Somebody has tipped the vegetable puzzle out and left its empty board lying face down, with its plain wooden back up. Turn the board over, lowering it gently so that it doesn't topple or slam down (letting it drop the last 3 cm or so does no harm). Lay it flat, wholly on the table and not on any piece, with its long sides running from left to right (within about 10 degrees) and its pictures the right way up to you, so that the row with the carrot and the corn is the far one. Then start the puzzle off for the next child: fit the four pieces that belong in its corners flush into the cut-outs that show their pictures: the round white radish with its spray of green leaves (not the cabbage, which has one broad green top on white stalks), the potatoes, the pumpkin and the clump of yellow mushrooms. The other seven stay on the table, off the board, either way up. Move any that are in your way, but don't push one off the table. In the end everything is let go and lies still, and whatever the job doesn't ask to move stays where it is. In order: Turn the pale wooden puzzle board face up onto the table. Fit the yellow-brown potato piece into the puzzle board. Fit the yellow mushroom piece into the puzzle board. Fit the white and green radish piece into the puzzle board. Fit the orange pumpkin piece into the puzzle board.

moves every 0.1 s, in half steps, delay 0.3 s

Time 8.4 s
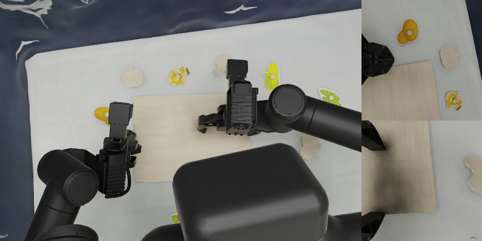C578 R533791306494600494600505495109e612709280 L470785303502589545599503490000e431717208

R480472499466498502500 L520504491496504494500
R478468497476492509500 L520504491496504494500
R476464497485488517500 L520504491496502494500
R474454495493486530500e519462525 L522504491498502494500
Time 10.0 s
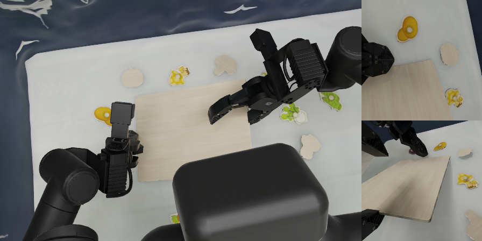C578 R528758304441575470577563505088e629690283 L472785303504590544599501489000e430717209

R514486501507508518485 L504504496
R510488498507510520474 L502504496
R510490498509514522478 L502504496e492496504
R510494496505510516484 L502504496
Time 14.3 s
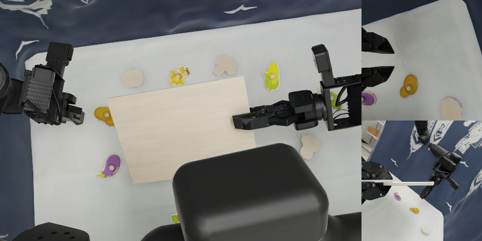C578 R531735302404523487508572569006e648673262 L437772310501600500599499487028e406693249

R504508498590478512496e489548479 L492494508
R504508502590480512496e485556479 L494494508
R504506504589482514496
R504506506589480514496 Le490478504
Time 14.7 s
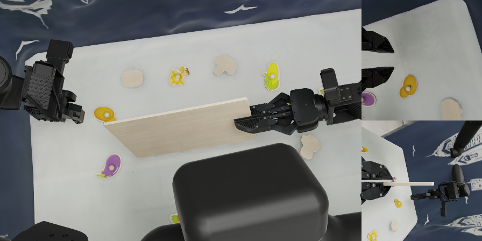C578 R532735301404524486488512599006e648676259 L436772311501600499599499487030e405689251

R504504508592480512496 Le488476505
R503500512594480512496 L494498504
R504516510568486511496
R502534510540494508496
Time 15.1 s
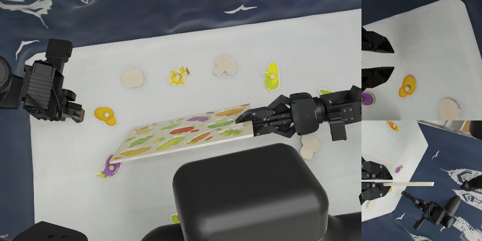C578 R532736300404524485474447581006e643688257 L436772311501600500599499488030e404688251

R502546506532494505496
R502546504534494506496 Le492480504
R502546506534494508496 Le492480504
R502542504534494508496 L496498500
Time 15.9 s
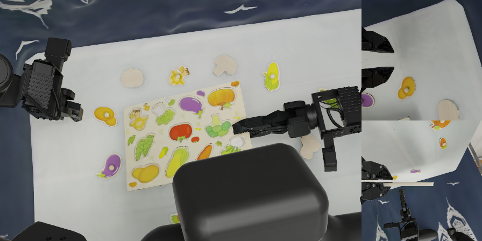C578 R532751299404525486472407523006e629708255 L436772312500600500599500487030e403685252

R502516496512496501496 Le494484506
R502514496508498500496 Le494484506
R504516498510498502496 L498498502
R504516498510498502496e512488507
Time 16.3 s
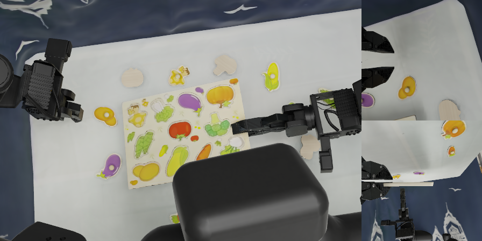C578 R532756300404524487474404510006e628708255 L436772312500600500599500488030e403684252

R500514496510498502496e514486507
R504518494510496498496
R504516494510496500496
R504508498506498502496
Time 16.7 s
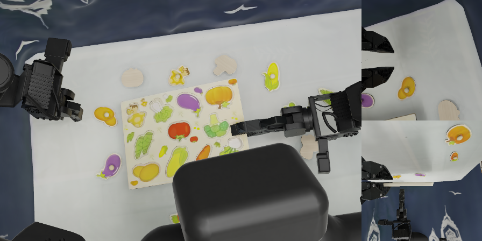C578 R532758300404524488476403502006e628708255 L436772312500600500599500487030e402683252

R504504498
R504502500 Le496490502
R504502500 Le496490502
R504502500 L496498500
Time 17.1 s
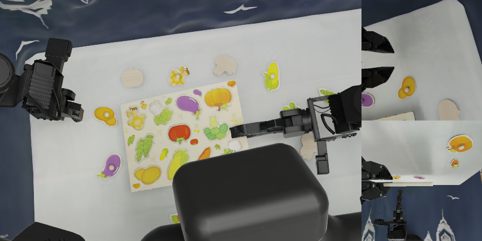C578 R532761299404524487476403496006e629707255 L436772312500600500599500487030e402683253

R504502500
R504502500
hold
hold
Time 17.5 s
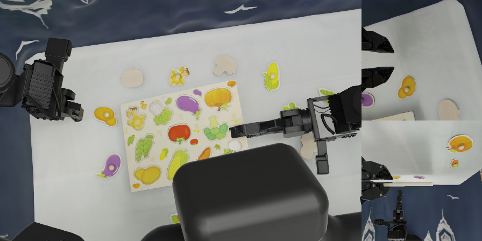C578 R532761299404524487477403496006e629707255 L436771312500600500599500487030e402682253

hold
hold
R498472506510486494496 L504470504504510496500
R495446514520474491496 L508440506506520490500
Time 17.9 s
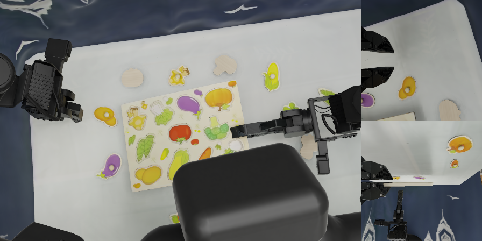C578 R533761299404524487476403497006e629707256 L436772311500600500599500487030e401681253

R493428526526470491496 L505426514508520490500
R493430524524470491496 L505430514508516492500
R493432522524468491496e502454580 L512432511506516490500
R493434524527468489496e502446584 L514430511506516490500
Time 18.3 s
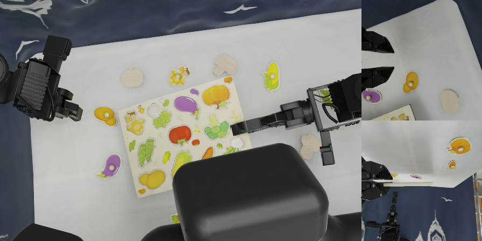C578 R532755300407529478473405486006e630704261 L437764312505600502598496479030e400678252

R495436522527468489496 L514426511506516490500e490456504
R493436522524468491496 L516424511506516492500e490454506
R489440524524468491496 L513422513508516494505
R487440523526468491496e480438575 L522424509506518492505
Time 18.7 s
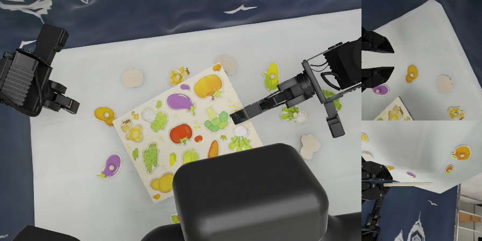C578 R531742304416541464472411464006e629696276 L440751313512599505594490467030e398673252

R487444521526470493496e483426571 L524422509506516492505
R497450522525470489496 L526420511508516492500
R495458522525470489496 L528426509508516492500
R489460518522470491496 L528430511506516494500
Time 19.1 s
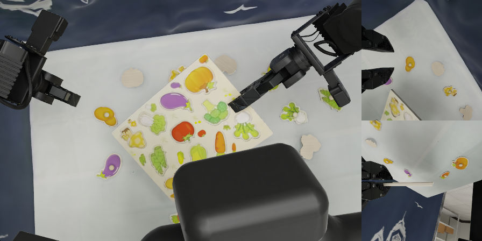C578 R530731308428552454477420444006e624688290 L444736315519598507589486456034e397665253

R493474512516480495496e486440535 L520452507504510496500
R493476512516480495496e489434531 L526452507506510498500
R501476518518476491496 L538448504504514494500
R495480516516480493496 L532456505504512494500
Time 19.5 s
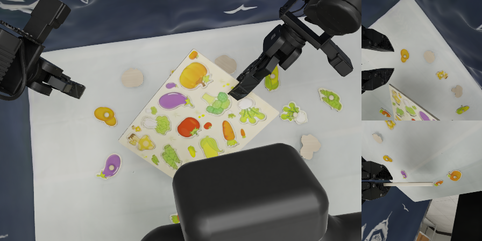C578 R529723311442564450485431429006e619676301 L450722317526596509583483446036e397654255

R491482512516480493496 L532458505504510496500
R493482516520476491496e475436523 L544454502504514494500
R493482512516480495496e481438517 L536462504504512496500
R497484514516480493496 L538466506504510496500
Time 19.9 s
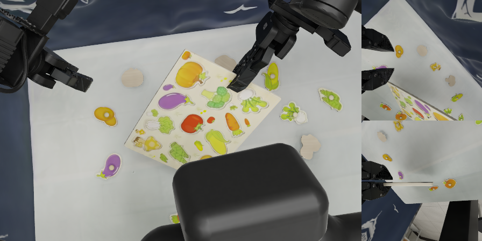C578 R529719314452572450493439421006e616665306 L456713318530595510578482440036e398649257

R497486516518476491496 L552462502504514492500e511468515
R493488512516480495496 L542468504504510494500e510466508
R495492514516480493496 L540472504504510496500
R495492518520474491496e471448511 L556472503504514494505
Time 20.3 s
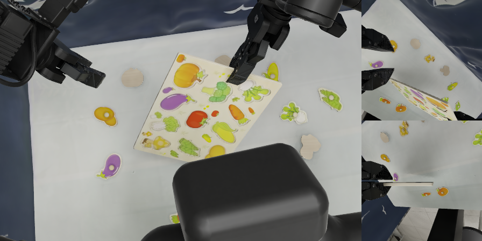C578 R528715317465581453505451413006e611654310 L466704318536593509570479432036e400644260

R493492512514482495496e478454507 L544480502504510496505
R497490514516482493496 L546482500504512494500e512476511
R495490520520474491496 L558482503504514492500e513474513
R491488520525468489496 L566482501506518494500
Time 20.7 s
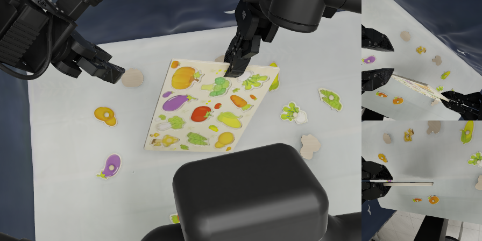C578 R527714319474586457514459410006e607647312 L474699319539591509565479427038e402640263

R493492520523470489496 L562488499506516494500
R495494512514482495496 L542494498504510494500
R495498512512484495496e482466497 L534500498502510494500
R495500514514482495496e480462497 L536500500502510494500e510486508
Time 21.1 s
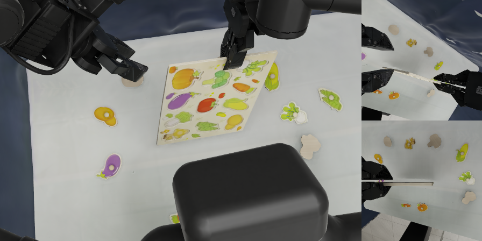C578 R527712323487593466529471409006e602640312 L485696319545589508557479420040e404637266

R497498516516482493496 L538498496502510496500e512482509
R497498512512488495496 L520498499502506500500
R498500504504494498496 L520500499502506498500
L520502499502506496500
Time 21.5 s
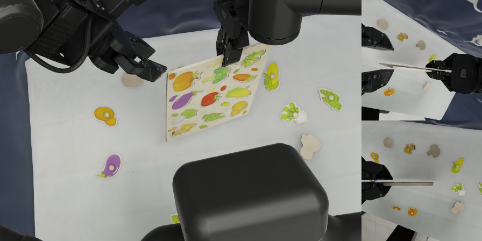C578 R526712325495596473539478411006e598634312 L493695319549587507550478416040e406636268

L520502497500506496500
Re496484496 L518502497500506498500e506490502
Re496482496 L518500499502506498500e506486502
L514500499
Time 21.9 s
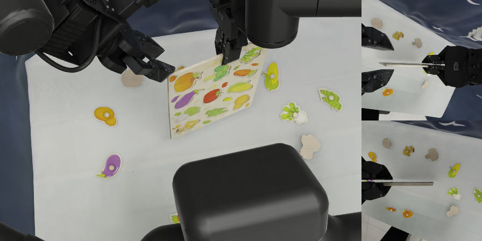C578 R526712326498597476543479412006e597632312 L497695319551586507546479414040e407635269

L512502499500504498500
L508502498
L504502498
hold
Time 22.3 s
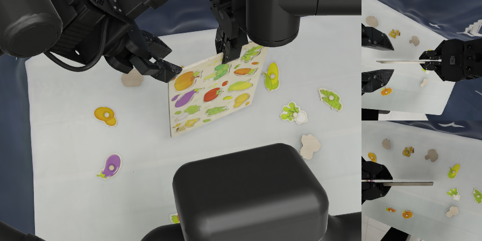C578 R526712327497597477543480412006e596630312 L500695319552585506543479412040e408634270

hold
hold
hold
hold
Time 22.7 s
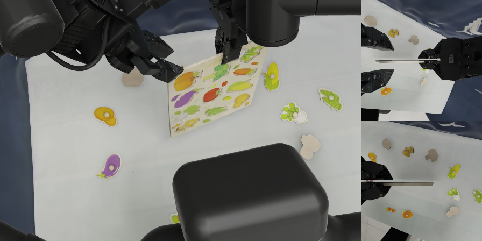C578 R526712326497597477543480412006e596630312 L501695319553585505542479412040e408634271

L514516499
L528532499502498500500
L518528497
L514526497498500502494
L516528501500500502494
L516530499
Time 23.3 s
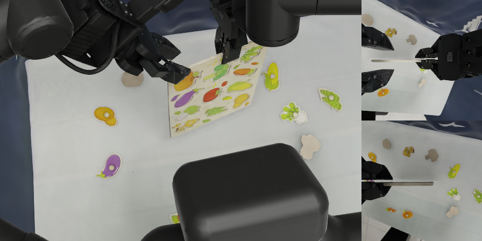C578 R526712326497597477543480412006e596630312 L504698319553585506543480412040e409635272

L510522498
L508518500500500500493
L506516500500500500493
L506516500500500500495
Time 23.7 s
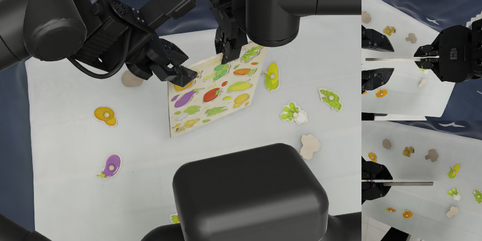C578 R526712326497597477543480412006e596630312 L507703319553585506543480412035e411637275

L506516502
L506516502
L506516502
L502512502
